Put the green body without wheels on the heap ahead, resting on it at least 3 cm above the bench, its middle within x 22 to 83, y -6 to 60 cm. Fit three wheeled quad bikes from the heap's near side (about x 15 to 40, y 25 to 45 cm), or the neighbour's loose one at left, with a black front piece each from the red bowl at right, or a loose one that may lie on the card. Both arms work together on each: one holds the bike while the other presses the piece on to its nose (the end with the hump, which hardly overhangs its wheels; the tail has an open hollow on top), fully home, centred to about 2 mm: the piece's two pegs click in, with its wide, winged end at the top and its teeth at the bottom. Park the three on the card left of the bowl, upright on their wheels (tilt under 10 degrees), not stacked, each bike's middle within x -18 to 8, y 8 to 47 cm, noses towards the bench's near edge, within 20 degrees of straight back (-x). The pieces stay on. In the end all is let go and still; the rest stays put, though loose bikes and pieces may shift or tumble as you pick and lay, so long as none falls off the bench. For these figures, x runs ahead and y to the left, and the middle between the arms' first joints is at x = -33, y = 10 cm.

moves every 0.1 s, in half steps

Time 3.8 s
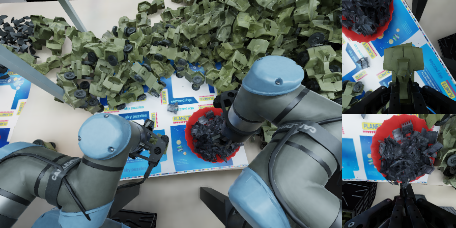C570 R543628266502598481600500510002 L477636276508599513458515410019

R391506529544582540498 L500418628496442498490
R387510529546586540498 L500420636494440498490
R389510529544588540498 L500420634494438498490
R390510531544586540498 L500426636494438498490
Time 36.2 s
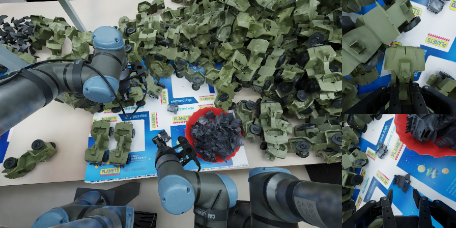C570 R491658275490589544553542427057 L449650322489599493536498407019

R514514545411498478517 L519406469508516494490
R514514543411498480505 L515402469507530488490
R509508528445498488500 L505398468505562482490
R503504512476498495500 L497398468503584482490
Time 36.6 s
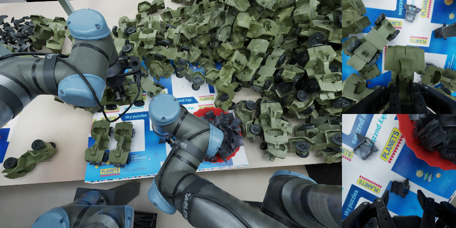C570 R493660281500600500557500418068 L451633317496600499512499401019

L495432482503564488490
L496470492500528496490
hold
hold
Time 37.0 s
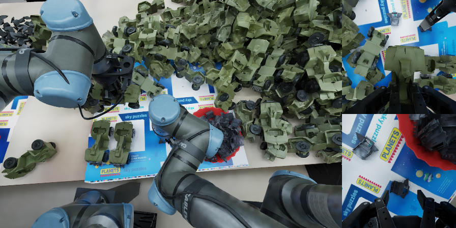C570 R493660281500600500557500418068 L450626315499600500492500400019

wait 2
R492520502500522500500
R484542503500544500500
R486548501500542500500
R494540500500522500500
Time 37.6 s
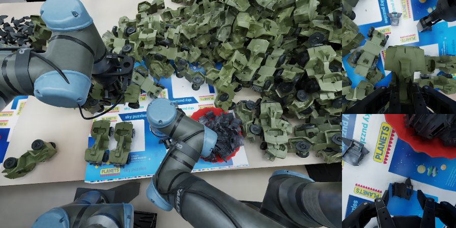C570 R491666282500600500539500408068 L450626315499600500492500400019

R500532498
R500532500
R500520498500500498493
R500510500500500498493
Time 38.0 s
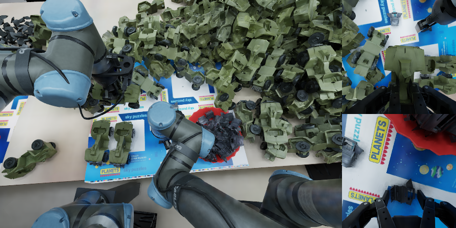C570 R491671282500600500538500408064 L450626315499600500492500400019

R502502498500500500460
R500500500500500500460
R500500500500500500460
R502500500500500500460
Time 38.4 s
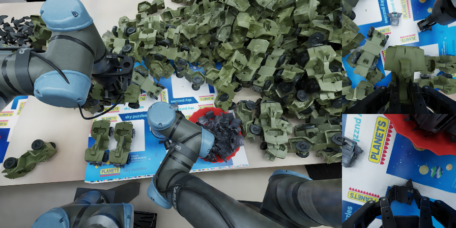C570 R491671282501600500538500408054 L450626315499600500492500400019

R500500500500500500460
R500500498500500500460
hold
hold
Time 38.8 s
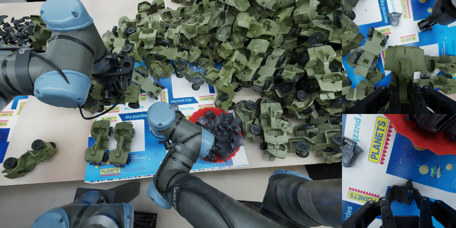C570 R491671282500600500538500408054 L450626315499600500492500400019

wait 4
R502464500500502502490
R502426500498504502490
R510408500490530510490
R518420501481556515490
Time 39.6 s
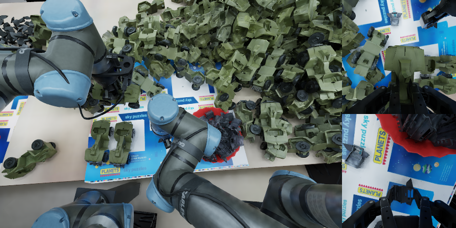C570 R492660281497600497529498404054 L450626315499600500492500400019

R532434499471584523490
R534436498469592525490
R538440498467598527490
R536442498467598527490
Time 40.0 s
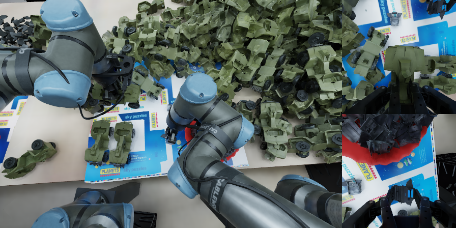C570 R498648281476596485474479406054 L450626315499600500492500400019

R536442500467598529490 L532488463496502464490
R536440500467598529490 L563476427489504427490
R538440500467598527490 L585470400486504405490
R538440500465598526490 L582474404486504411490
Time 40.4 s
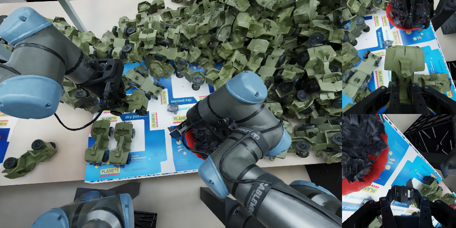C570 R505637281451586489431454444054 L461623302540591493489497401019

R538440500465600526490 L578494415489502429490
R538440502467600529490 L573510427493502442490
R520442503471584523490 L571540443496502466490
R502444504477570519490 L566554455497502480490
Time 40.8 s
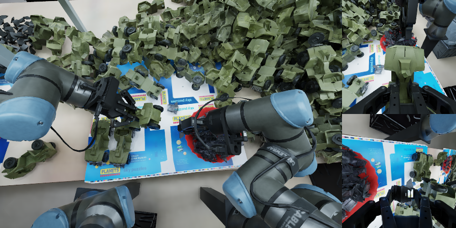C570 R510627281436576506423436500054 L474626290567573488486497401019

R462446506485538511490 L566570463498500494490
R436448505494520506490 L564574465
R446466506 L541550478
R476486501 L518522491
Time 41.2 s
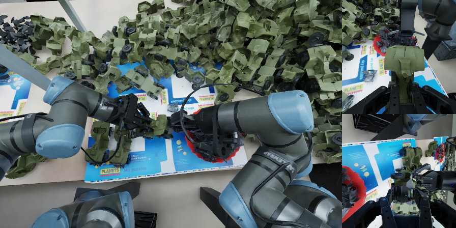C570 R502619282434575511426433513054 L484637285569572488486496401019

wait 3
R494508504500498500490
R488518505498498502490
R484522507
R484520505
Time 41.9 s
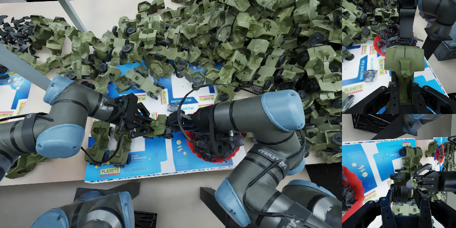C570 R500621282434574510427433512054 L484637285569572488486496401019

R486518501
R484518501
R490512500
R494506500
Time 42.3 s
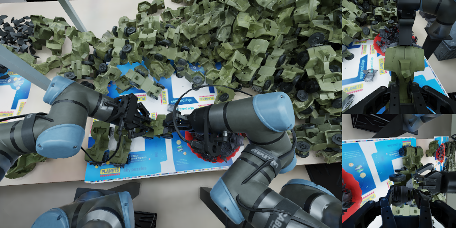C570 R498624283434574510427433513054 L484637285568572488486496401019

hold
hold
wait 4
R498502498500498500514
R498504498500498500514
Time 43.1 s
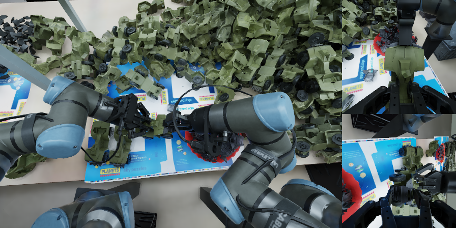C570 R498624283434574510427433512056 L484637285569572488486496401019

R510488496500498500514
R524474497500500500509
R560442493 L491500488517536513490
R584422492 L483498477535572528490
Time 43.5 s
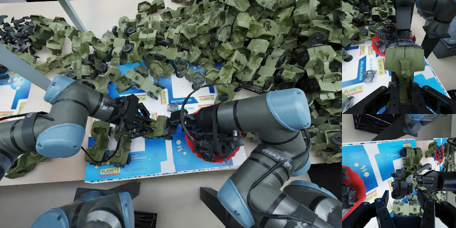C570 R504618282434574510427433512068 L483637283564575484475501403019

R607412491 L475498473548600538490
R611418491 L475498473548600538490
R572450495 L473498475548600536490
R530476499 L473496475548600536490
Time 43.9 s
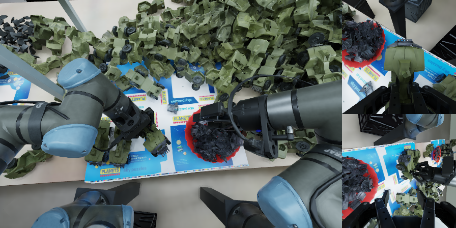C570 R521605280433574510427433512068 L479637278531593479421513440019

L475496477548598536490
L475498479548596536490
L477522479539578530490
L479544479529560523490
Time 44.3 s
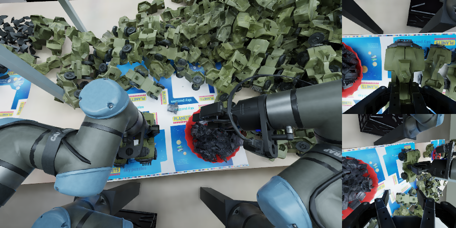C570 R521605280433574510427433512068 L474638274504600497400503494019

L483580479515532513490
L483602479508514504490
L489576487
L494532496
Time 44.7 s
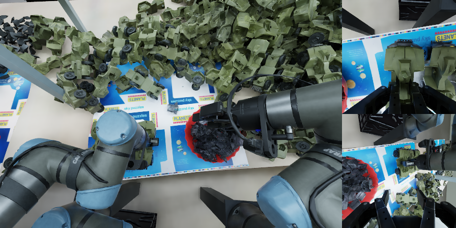C570 R520605280433574510427433512068 L472653271500600501400500504019

hold
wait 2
L500516502502502502490
L500534502
L500542500
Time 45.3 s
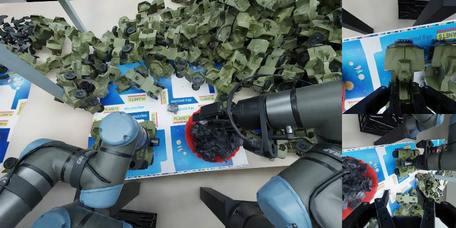C570 R520605280433574510427433512068 L472656272499600502400499505019

L498536500
L498520500502500502523
L498510498502500502523
L500484498500500502523
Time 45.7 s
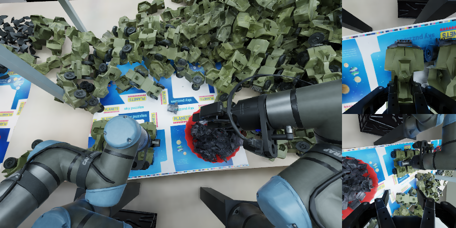C570 R520605281433574510427433512068 L472659271499600503400498505033

L500466498500500500515
L500436502
L500422500
L500396502
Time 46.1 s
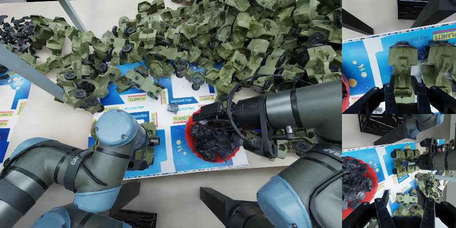C570 R520605281433574510427433512068 L472648271499600503400498505042

L500384500
L500418502
L500466500
hold
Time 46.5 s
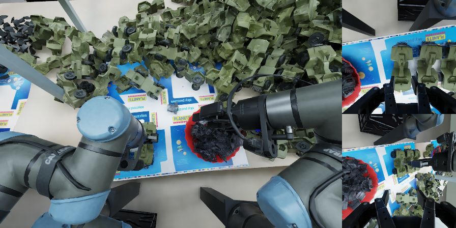C570 R520605281433574510427433512068 L472636271499600503400498505042

hold
hold
hold
hold
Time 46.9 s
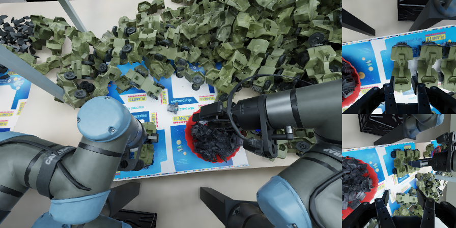C570 R520605281433574510427433512068 L472636271499600503400498505042

hold
hold
hold
hold
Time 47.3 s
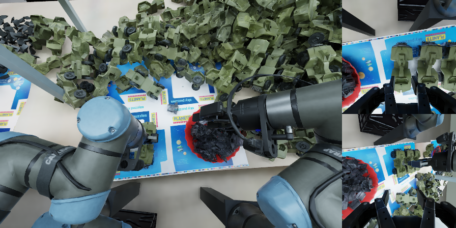C570 R520605281433574510427433512068 L472636271499600503400498505042

hold
hold
hold
hold
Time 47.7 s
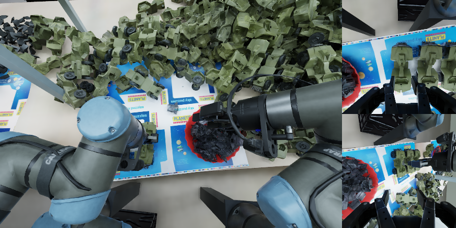C570 R520605281433574510427433512068 L472636271499600503400498505042

done
